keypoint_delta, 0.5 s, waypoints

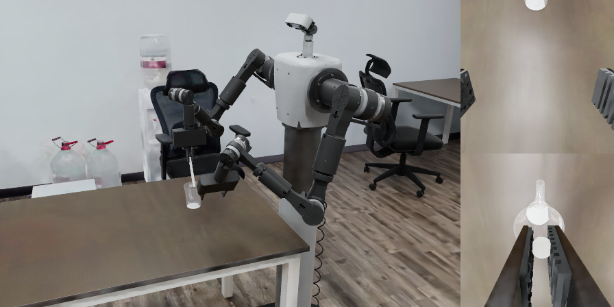R -179 722 1907, 0 100 0, 94 0 35, 9. L -68 753 1600, -22 77 60, 94 0 34, 80. Camera 939, 0 34 94, 100 0 0

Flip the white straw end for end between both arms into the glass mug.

R500579503511500504493500497 L500500500500500500500499500
